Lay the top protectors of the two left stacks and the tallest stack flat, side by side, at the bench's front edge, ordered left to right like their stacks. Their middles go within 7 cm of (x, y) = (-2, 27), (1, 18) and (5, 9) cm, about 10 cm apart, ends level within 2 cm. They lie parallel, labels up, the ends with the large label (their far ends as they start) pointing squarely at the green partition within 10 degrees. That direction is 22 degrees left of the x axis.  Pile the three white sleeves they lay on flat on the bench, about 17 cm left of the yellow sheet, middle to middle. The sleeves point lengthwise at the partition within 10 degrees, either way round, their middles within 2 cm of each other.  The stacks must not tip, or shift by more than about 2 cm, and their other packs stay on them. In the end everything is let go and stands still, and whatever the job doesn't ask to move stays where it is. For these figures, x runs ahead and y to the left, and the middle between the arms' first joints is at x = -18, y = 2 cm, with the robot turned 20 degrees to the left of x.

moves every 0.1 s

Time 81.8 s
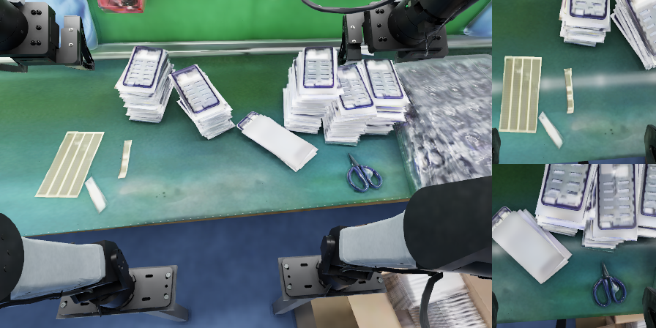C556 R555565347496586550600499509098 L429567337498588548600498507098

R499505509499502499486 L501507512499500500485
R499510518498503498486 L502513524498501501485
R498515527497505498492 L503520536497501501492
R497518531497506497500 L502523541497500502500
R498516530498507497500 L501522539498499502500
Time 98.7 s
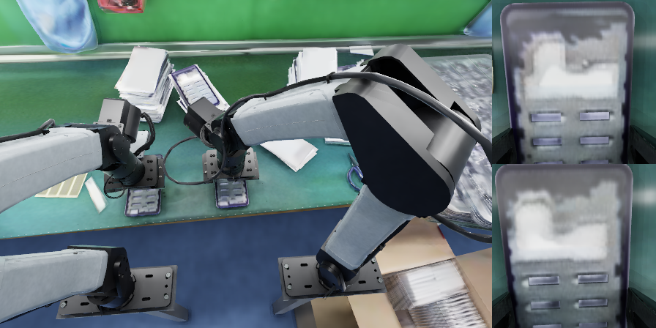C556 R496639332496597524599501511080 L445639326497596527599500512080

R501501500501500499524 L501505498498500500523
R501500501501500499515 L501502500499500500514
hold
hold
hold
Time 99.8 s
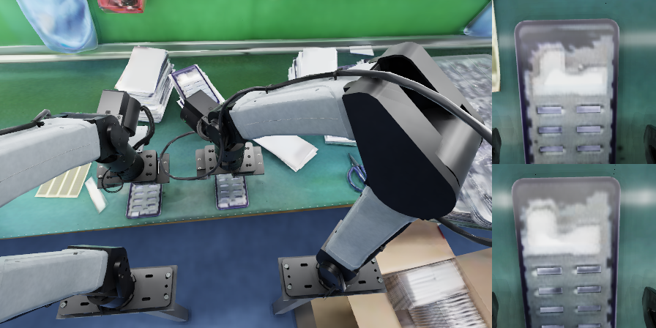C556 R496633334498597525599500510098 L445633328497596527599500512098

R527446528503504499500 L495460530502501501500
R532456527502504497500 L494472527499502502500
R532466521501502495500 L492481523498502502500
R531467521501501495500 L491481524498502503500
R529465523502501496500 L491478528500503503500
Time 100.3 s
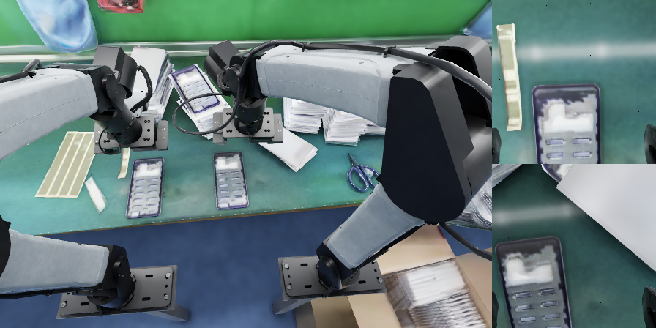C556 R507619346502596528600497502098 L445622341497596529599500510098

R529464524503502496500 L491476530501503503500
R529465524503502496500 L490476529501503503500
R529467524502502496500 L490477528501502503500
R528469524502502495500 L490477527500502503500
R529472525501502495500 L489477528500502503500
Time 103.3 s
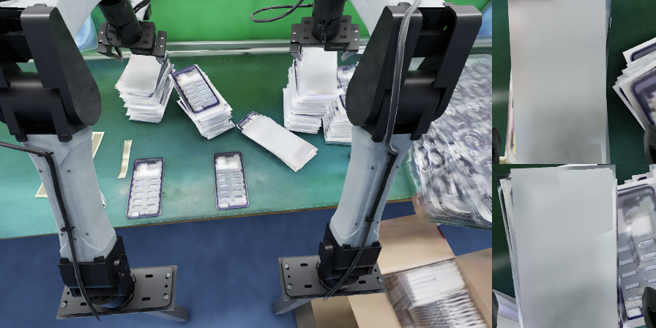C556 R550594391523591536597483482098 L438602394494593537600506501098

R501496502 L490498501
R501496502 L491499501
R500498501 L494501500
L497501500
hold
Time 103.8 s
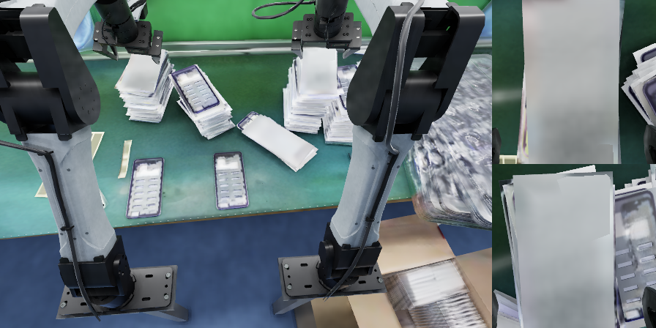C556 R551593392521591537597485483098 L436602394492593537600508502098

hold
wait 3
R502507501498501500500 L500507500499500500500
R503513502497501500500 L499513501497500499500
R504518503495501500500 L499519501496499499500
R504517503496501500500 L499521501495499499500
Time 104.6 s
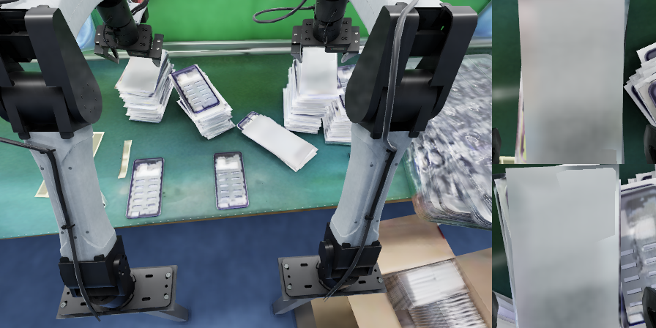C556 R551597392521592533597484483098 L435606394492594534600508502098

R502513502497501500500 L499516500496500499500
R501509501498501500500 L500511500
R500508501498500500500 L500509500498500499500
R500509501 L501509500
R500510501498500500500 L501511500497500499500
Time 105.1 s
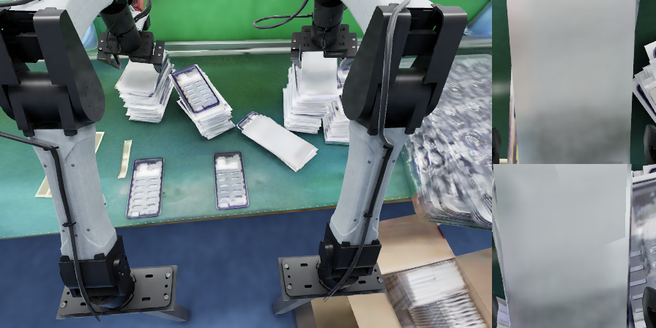C556 R552601393521593530597483483098 L435610394492595531600508502098

R500509501498500500500 L501511500
R500509501 L501509500
R500508501498500499500 L502507499
R500505501 L502504499
R500504500 L501504499
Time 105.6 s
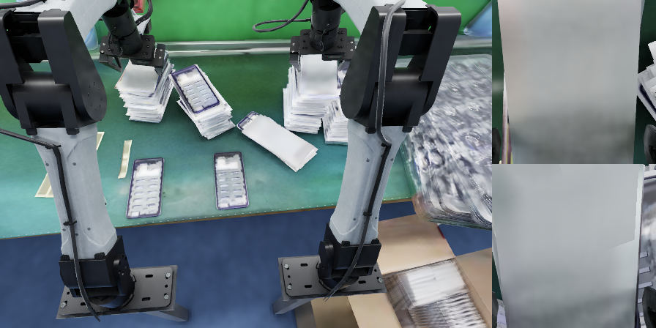C556 R552603393521594528597483483098 L435612394492595529600508502098

R500501500 L502504499
L501504499
L501504499
L501504499
L501503499
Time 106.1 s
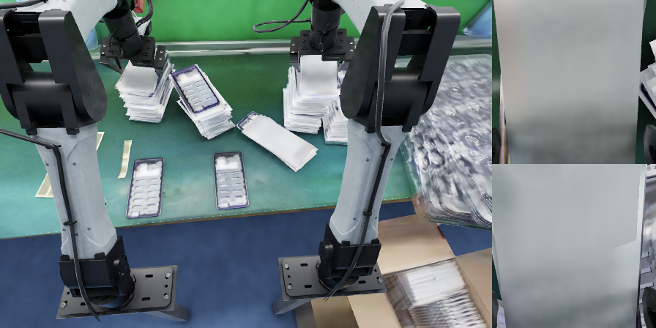C556 R552604393521594528597483483098 L435613394492595529600508502098

hold
hold
hold
hold
hold
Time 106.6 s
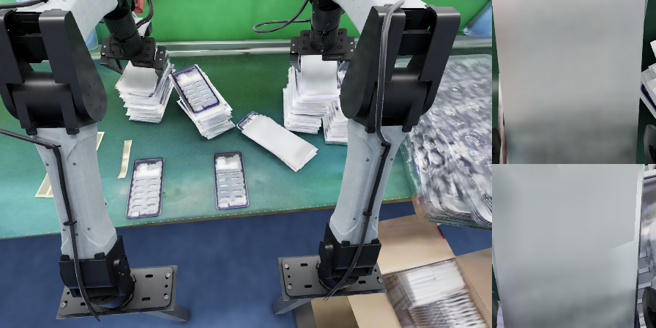C556 R552604393522593528597482483098 L435613394492595529600508502098

hold
R500500500500500500481 L500499500499500500481
R500500500500500501481 L501499500500500500481
R500500500500500501489 L501498500500500500489
R500500500500500501495 L501499500500500500495
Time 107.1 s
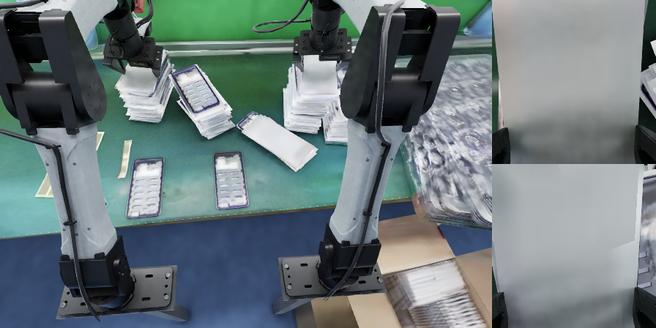C556 R552604393522593528597482483084 L435613394492595529600508502084

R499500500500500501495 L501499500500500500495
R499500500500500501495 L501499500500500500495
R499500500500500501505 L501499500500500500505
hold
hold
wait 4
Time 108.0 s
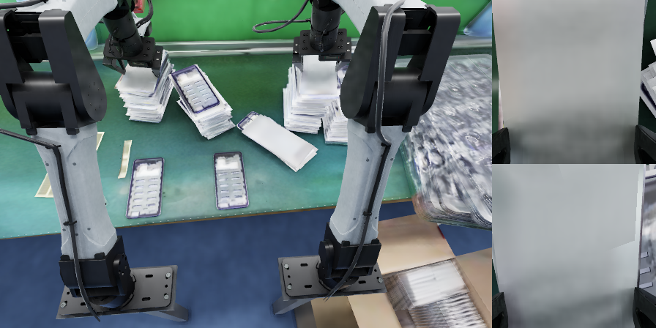C556 R552604393522594528597483483084 L435613394492596528600508502084

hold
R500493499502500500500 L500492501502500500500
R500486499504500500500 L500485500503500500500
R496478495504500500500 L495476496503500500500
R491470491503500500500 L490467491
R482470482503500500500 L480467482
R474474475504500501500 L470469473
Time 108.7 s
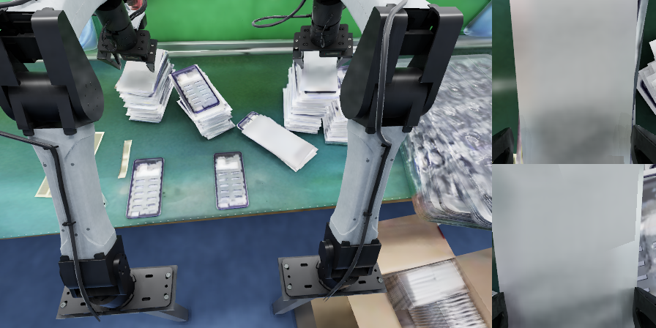C556 R550600391521593529597483483084 L432607392492595530600508503079

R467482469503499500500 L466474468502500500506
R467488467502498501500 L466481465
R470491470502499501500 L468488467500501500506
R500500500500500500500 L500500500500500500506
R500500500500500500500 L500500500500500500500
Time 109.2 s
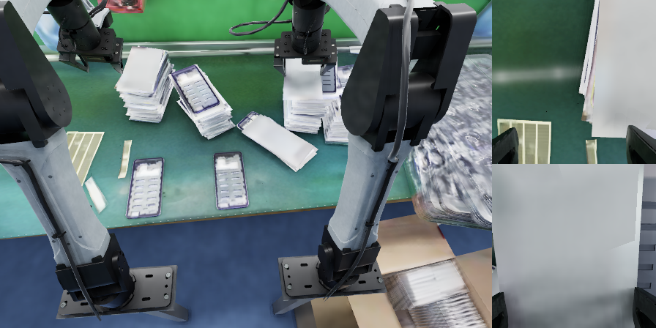C556 R539598382518594528598485487084 L420602383491595530599507507073

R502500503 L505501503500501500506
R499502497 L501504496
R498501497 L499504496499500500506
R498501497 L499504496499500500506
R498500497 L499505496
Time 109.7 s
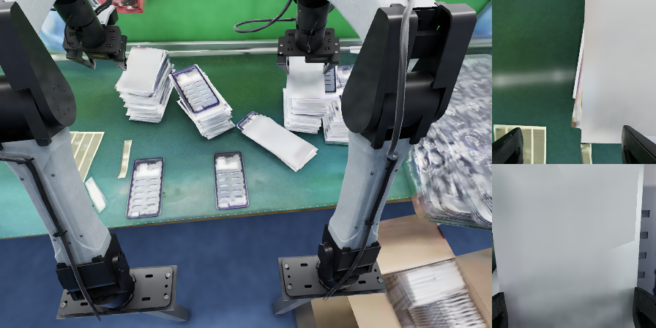C556 R541599383518594528598485486084 L422602384491595530600507505067

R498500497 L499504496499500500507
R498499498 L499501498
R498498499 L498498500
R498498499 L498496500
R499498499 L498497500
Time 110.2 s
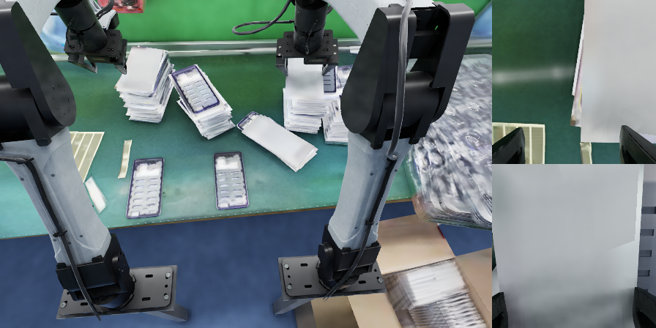C556 R540599382518595527598485487084 L421604383492596528600507506065

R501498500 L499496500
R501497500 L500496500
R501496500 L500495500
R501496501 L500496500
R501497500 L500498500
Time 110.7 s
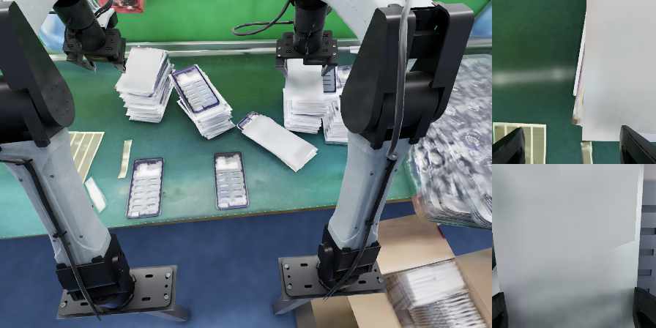C556 R540599382518595527598485487084 L421602383491595529600507506065

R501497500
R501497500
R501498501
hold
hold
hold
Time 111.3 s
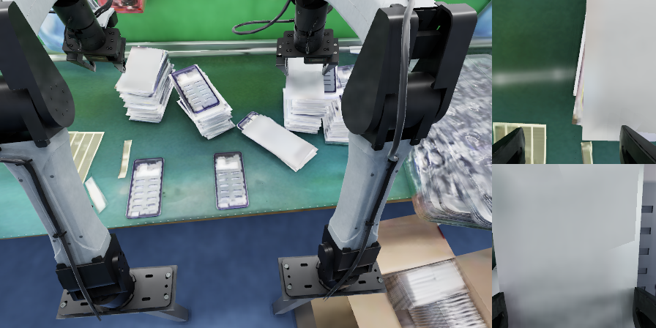C556 R540599382519594528598484487084 L421602383491595529600507506065

L508500504501501500533
L516499508502501500533
L522501511503501501518
L524502512504501501500
L523503511504501501500
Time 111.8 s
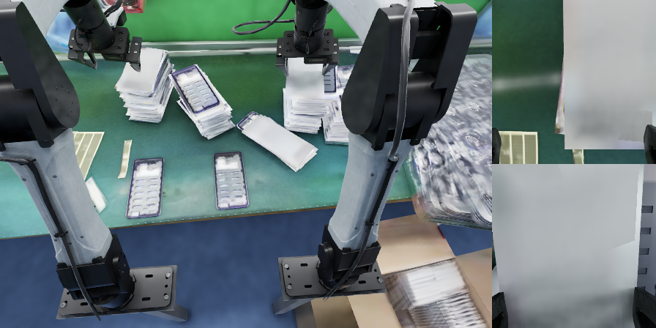C556 R540599382519594528598484487084 L427603386492595532600507503098

L517503509503499501500
L512499508504498501500
L509498506503498501500
L509499505
L509499505
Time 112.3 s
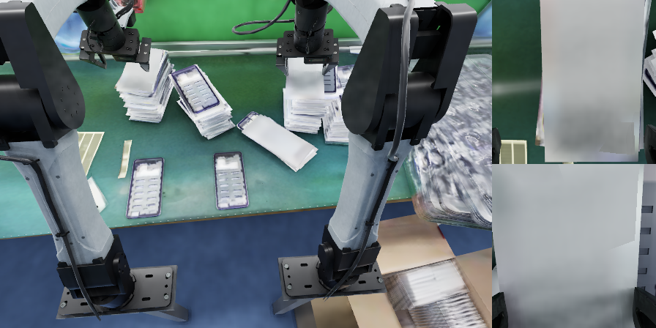C556 R540598382519594528598484487084 L430604388492594534600507503098

L510500505502499501500
L510501506
L508501505
L506501503
L504502502
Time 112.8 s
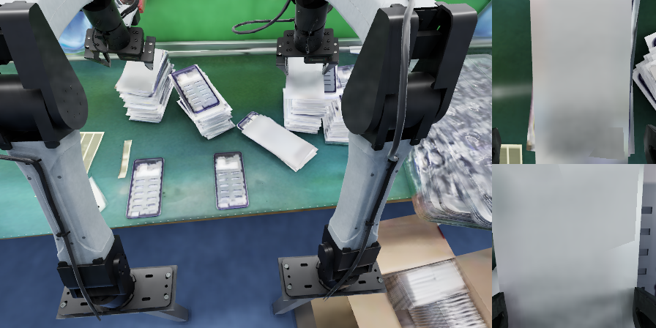C556 R540598382519594528598485487084 L432603389492593536600507503098

L503502501
L503502501
L503502501
L503502501
L502502500
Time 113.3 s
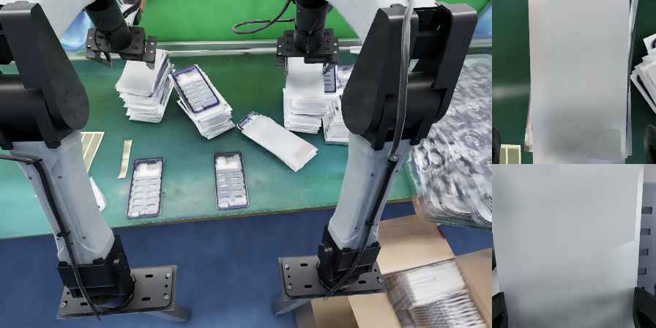C556 R540598382519594528598485487084 L433603389491593536600508504098

L501502500
L500502500
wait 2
L501508501498501500500
L502514502497501500500
L503519503496501499500
L503523504495501499500
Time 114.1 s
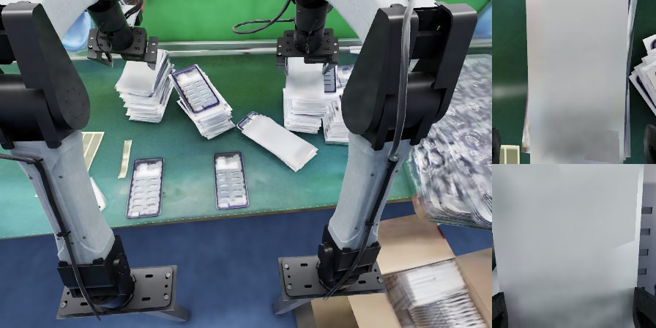C556 R540598382519594528598485487084 L434604389491593536600508504098

L502523503495501499500
L502522502495501499500
L502518502496501499500
L502518502496501499500
L502520501495501499500
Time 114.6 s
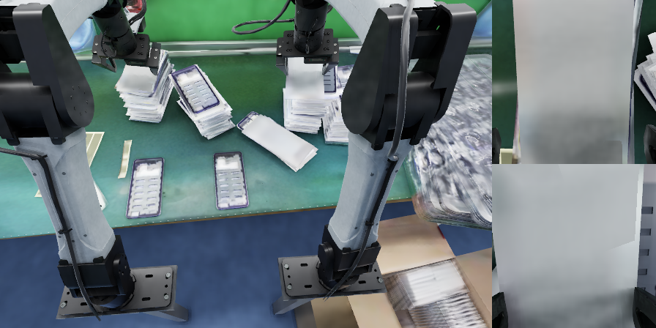C556 R540598382519594528598484487084 L434609390491594533600508504098

L501520501495501499500
L501518501495501499500
L501515500496501499500
L501512500497501499500
L501509500
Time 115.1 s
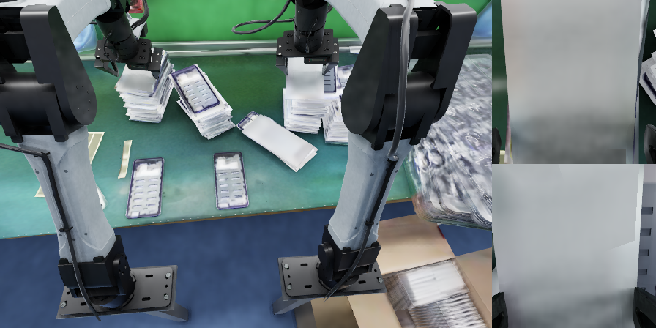C556 R540598382519594528598484487084 L434611390491595530600508503098

L501509500
L501509500
L501509500
L501509500
L501507500
L501504500
hold
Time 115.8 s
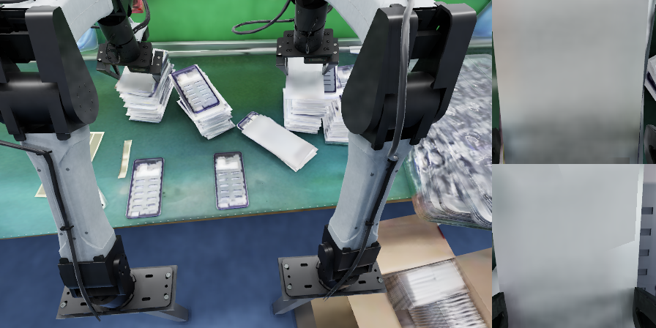C556 R540598382519594528598484487084 L434614390492596528600508503098

hold
hold
L500499500
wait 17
L500499500500500501481
L500499500500500501481
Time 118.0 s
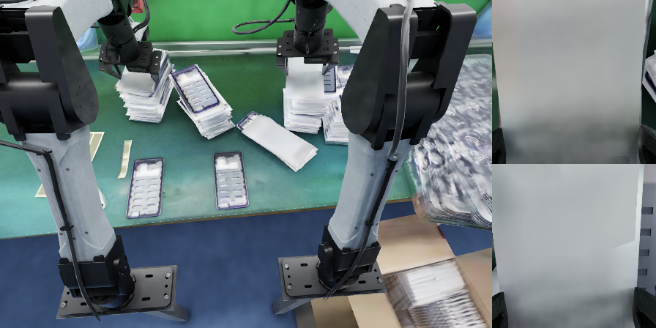C556 R540598382519594528598484487084 L434614390492596528600508502087

L500499500500500500489
L500500500500500500495
L500500500500500500495
L500500500500500500495
L500500500500500500505
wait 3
R492500492 L500493500502500500500
R484499485 L500486500503500500500
R474498476 L495477497503500500500
R467494468500499501500 L490467494503500500500
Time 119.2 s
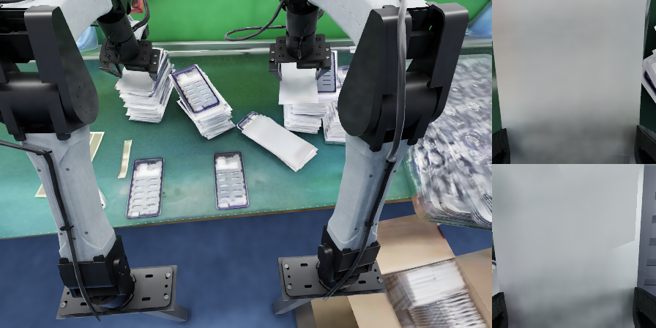C556 R534601379519595526598484489084 L434612390492595529600508502084

R475489473 L491469493503500501500
R480487474503501502500 L481472485
R483491474502501502500 L471476476
R481494471500500502500 L464476471
R477495470500499503500 L462479468502499499500
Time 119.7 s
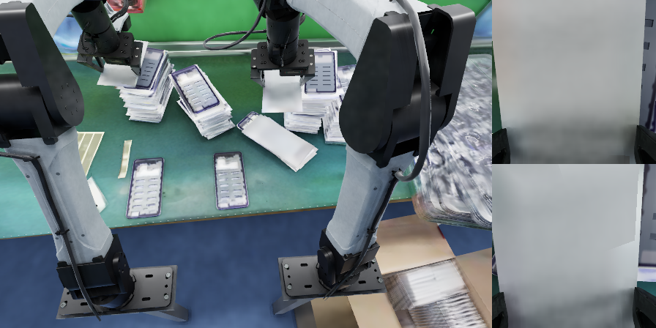C556 R524599371516595528599486492084 L425605385491595529600508504084

R478496469500499503500 L465483468
R479498468500499503500 L469488470501501498500
R479501468500498504500 L469491470500501498500
R480503468500498504500 L470493469
R481505470500498505500 L471495468
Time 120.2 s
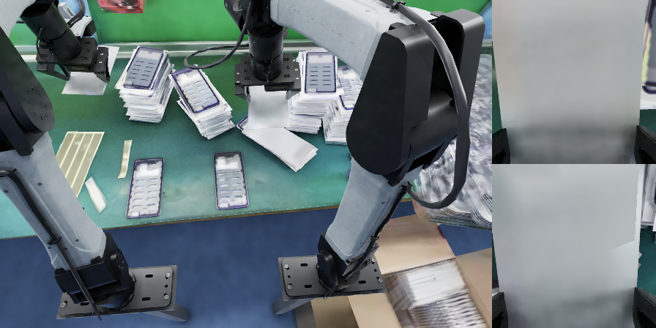C556 R516601360514596526599487498084 L410604374492596527600506506084

R481507471501499505500 L472498467501501499500
R482510471501499506500 L472499470
R482511472501499506500 L473502472503501499500
R483513473501498506500 L473505473503501499500
R484514475501498506500 L473506474504501500500
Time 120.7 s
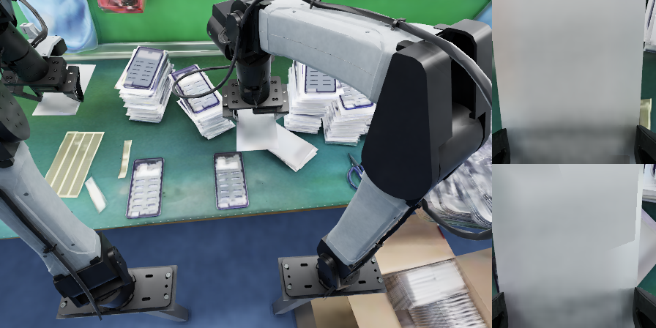C556 R510608350510596526599490502084 L397609361494597524600504509084

R485515475501498506500 L474507475504502500500
R485516476501498506500 L474508476504502500500
R485517476501498506500 L473509477505502500500
R485518477501498506500 L475511478504501501500
R486519478500498507500 L474512477504501501500
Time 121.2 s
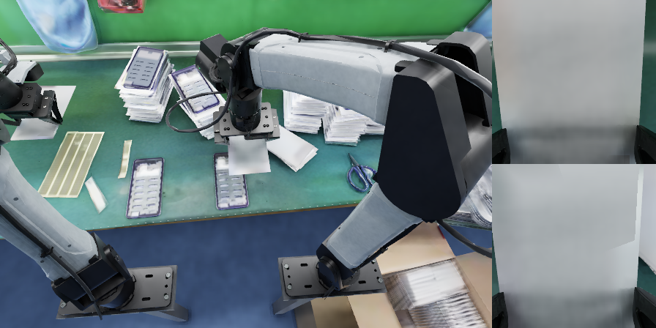C556 R505617341506597525599492507084 L385616350496597522599502511084

R486520478500498507500 L473511479504502501500
R486519479501498507500 L473511479504502501500
R485520480501498507500 L472514478503501500500
R484521481501498506500 L473520478
R485521482501499506500 L474523479
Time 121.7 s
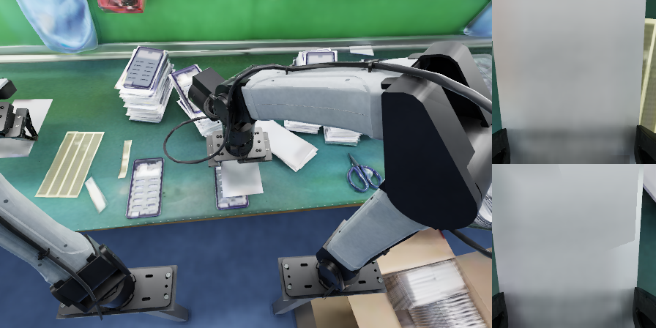C556 R501627334501597524599496512084 L373621341494597524599503513084

R486523484501500505500 L473526478501502498500
R488526486501501505500 L473526478501502497500
R490528488500502504500 L473524480501502498500
R493525491500502503500 L474522483
R495519494 L475517488503502500500
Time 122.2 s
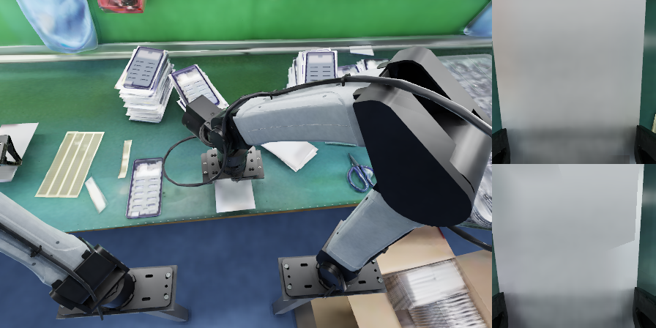C556 R497636330498597525599498512084 L362632331497598522599500513084

R497512496 L478512492504502501500
R498510496 L481510494504502501500
R500510494 L485508496503502501500
R501509493 L489506498503502500500
R502507493 L493506500503501500500
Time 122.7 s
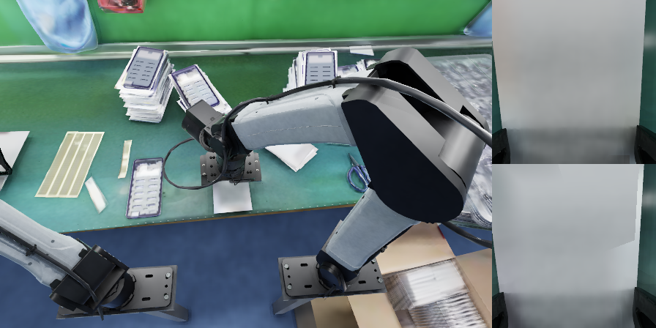C556 R496638331497596527599501511084 L355636328496597523599501512084

R502506493 L495507500503501500500
R503506492 L497508500
R504506492 L498510500
R504506492 L499512499
R503504493 L500511498
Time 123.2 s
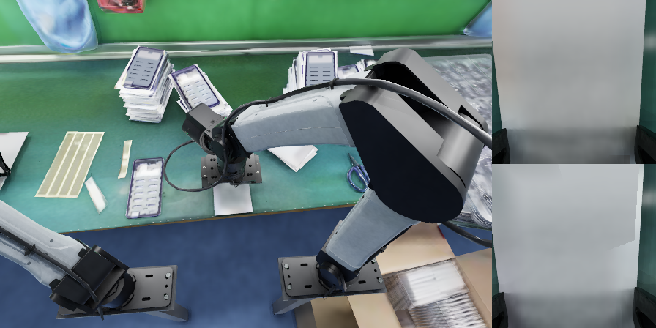C556 R496639330497596526599500511084 L353638329495597524599502511084

R501501496 L502510497
R500500497 L504508497
L505507498
L505506498501500497500
R500499500500500500515 L505506498501500497500
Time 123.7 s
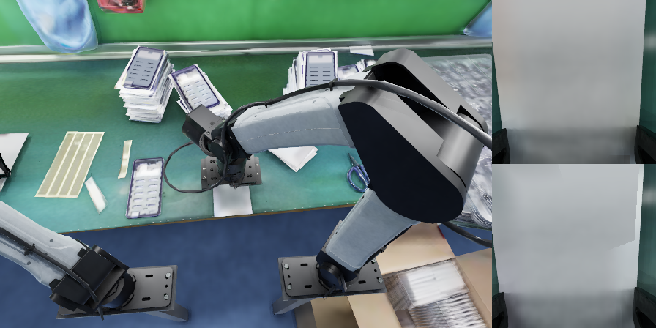C556 R496640329497597526599500511086 L353638329495597524599502511084

R500499500500499500515 L505506498501500497500
R500499500500499500510 L504505498501500498515
L503504498501500498515
L502502499501500499510
hold
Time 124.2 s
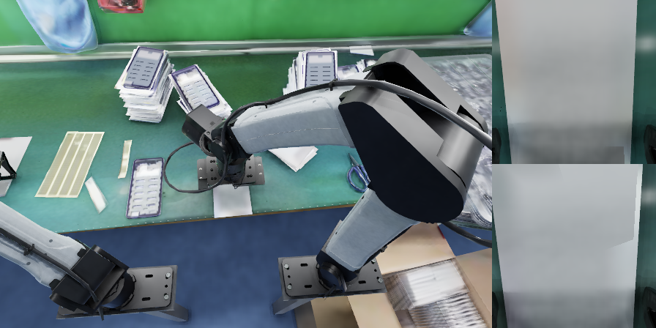C556 R496640329497597526599501511098 L353640328497597525599500511098

hold
hold
hold
R501486501 L500485500
R501472501 L501472501
R514459501 L516462508500500500495
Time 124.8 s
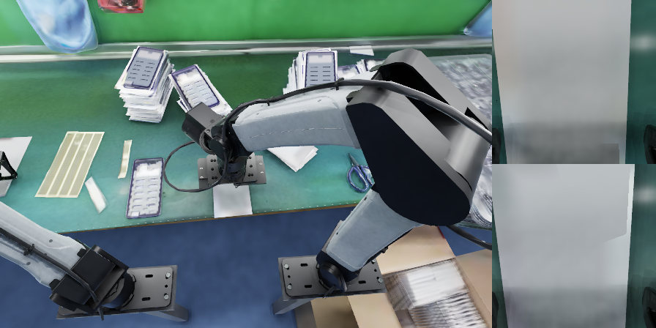C556 R497636328497597525599500512098 L354639328498597525599499511097

R526451503 L529453516500500502495
R540460501 L540455520501498502491
R546471499500500497500 L546461523501496501491
R542481497499499497500 L542473517501494500493
R542486495498498496500 L539480514500492499500
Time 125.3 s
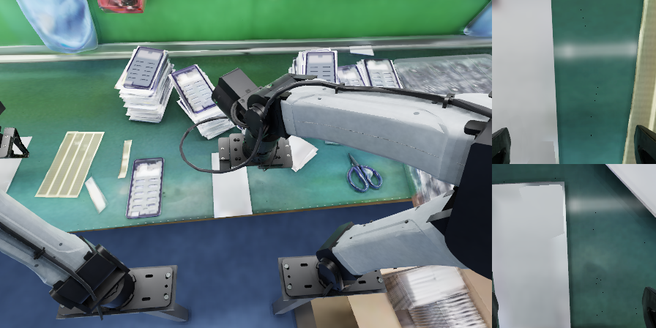C556 R510621330495596529600502510098 L369627336499596527599498511084

R544487496498498497500 L538481514500491500500
R541487496498498497500 L535479516501491501500
R541486496499497498500 L535478517502491502500
R540485495499496498500 L533477517502490503500
R538486495498496498500 L531479516502491503500
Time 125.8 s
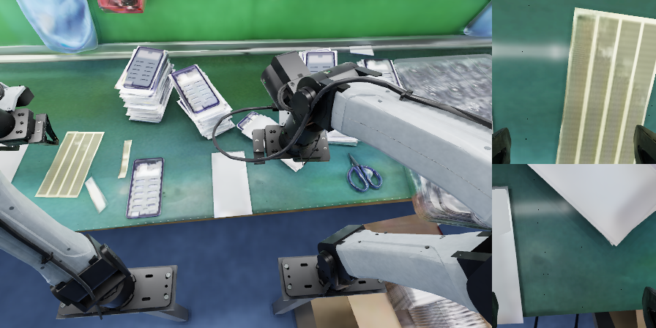C556 R527615330497595530600501508098 L386623342501596527598495516084

R538485495498496498500 L532478517502491503500
R537484496498495499500 L532478517503490503500
R535480498500495500500 L531479516503490503500
R533477500501495500500 L532478516503490503500
R533477500501494500500 L532478516503489503500
